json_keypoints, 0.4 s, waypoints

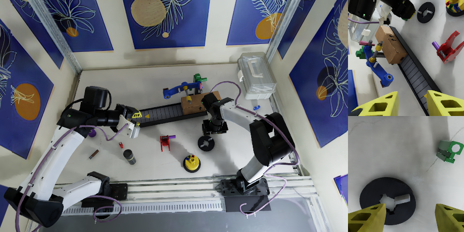R 252 -196 56, 7 1 -100, 11 -99 0, 47. L 209 124 279, 30 -71 -64, -63 35 -69, 25. Camera -196 -23 941, 53 1 -85, -3 -100 -3
{"right": {"points": [243.1, -196.9, 176.1, 248.0, -162.2, 56.5, 255.2, -229.1, 56.3]}, "left": {"points": [172.8, 208.9, 355.5, 194.6, 131.6, 263.6, 223.2, 115.8, 294.8]}}

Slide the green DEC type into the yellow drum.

{"right": {"points": [257.6, -213.6, 203.3, 284.6, -184.2, 85.4, 277.4, -250.3, 86.0]}, "left": {"points": [172.5, 208.9, 355.4, 194.5, 131.4, 263.6, 222.7, 115.9, 294.4]}}
